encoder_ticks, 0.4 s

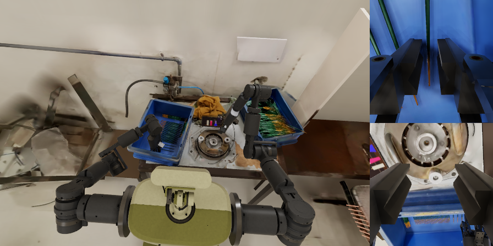R joints -27 99 94 -73 4 131 115, 513 -194 265, 6 19 -98, -96 30 0, 41. L joints -132 -93 146 -74 -37 101 55, 457 189 24, -6 -3 -100, -93 37 5, 14. Camera -147 -17 1252, 57 3 -82, 6 -100 1
1736,3171,3118,1216,2095,3542,3361,41,543,988,3707,1209,1626,3202,2676,14

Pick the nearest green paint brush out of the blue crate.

1736,3173,3116,1217,2095,3541,3360,41,553,981,3698,1205,1645,3209,2676,4
